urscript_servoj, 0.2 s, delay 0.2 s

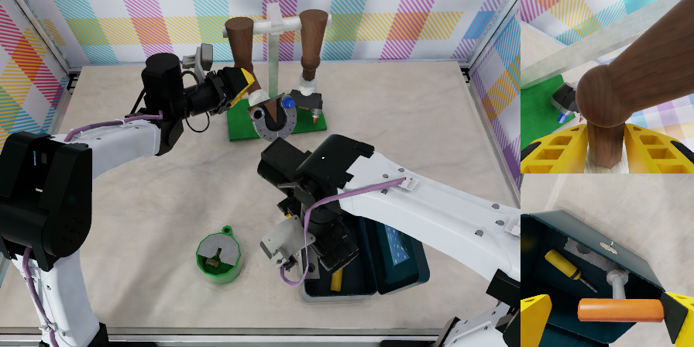R joints 49 98 78 -72 1 -76, 199 -86 108, -2 -4 -100, 82 56 -4, 93. L joints -16 119 77 30 41 -59, 512 40 180, 52 -84 -16, -26 -33 91, 30. Camera 1 -3 701, 49 2 -87, 0 -100 -2
servoj([0.8585, 1.7040, 1.3580, -1.2641, 0.0112, -1.3292]) # right
rq_move(3) # right
servoj([-0.2790, 2.0844, 1.3496, 0.5276, 0.7179, -1.0247]) # left
rq_move(175) # left

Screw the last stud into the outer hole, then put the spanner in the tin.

servoj([0.8586, 1.7100, 1.3655, -1.2383, 0.0066, -1.3292]) # right
rq_move(0) # right
rq_move(255) # left
